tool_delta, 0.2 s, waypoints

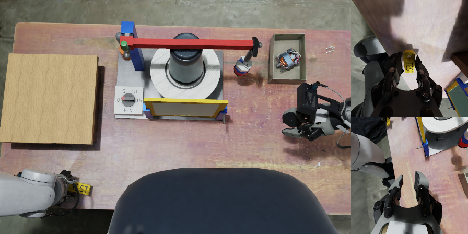R 281 833 121, -76 64 -9, 23 40 89, 30. L -323 1025 -33, 0 100 2, 21 -2 98, 29. Camera 1067, 0 98 17, 100 0 0

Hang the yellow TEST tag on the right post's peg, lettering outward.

R506489520501500500499 L493504489496501503471
